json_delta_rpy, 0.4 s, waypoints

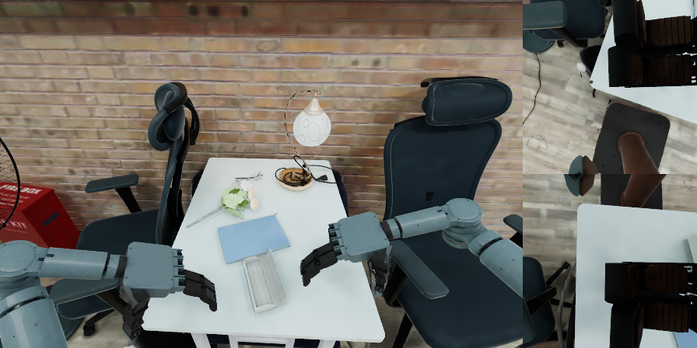R 397 -219 109, -16 -30 -94, -44 -83 34, 144, tips -79 -42 124, -124 -202 93, -100 -217 87, -14 -81 61, 5 -92 53. L 317 213 107, -24 38 -89, 59 -68 -44, 146, tips -82 47 121, -118 210 87, -92 222 83, -12 82 61, 8 92 53. Base. Head 0 36. Camera 54 -2 661, 82 0 -58, 0 -100 0

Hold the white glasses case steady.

{"right": {"position": {"x": 0.2, "y": 0.0, "z": 0.1}, "rotation": {"roll": 0.0, "pitch": -0.1, "yaw": 0.0}, "grip": 1.00, "thumb": {"thumb_x": 0.1, "thumb_y": -0.3, "thumb_z": -0.1}, "index": {"index_x": -0.4, "index_y": -0.6, "index_z": -0.7}, "middle": {"middle_x": -0.4, "middle_y": -0.6, "middle_z": -0.7}, "ring": {"ring_x": 0.0, "ring_y": -0.1, "ring_z": 0.2}}, "left": {"position": {"x": 0.1, "y": -0.1, "z": 0.2}, "index": {"index_x": -0.2, "index_y": 0.4, "index_z": -0.4}, "middle": {"middle_x": -0.3, "middle_y": 0.5, "middle_z": -0.6}, "ring": {"ring_x": 0.0, "ring_y": 0.0, "ring_z": 0.1}, "little": {"little_x": 0.0, "little_y": 0.0, "little_z": -0.1}}, "base": {"forward": 20.5, "left": -0.5, "turn_left": 0.0}}
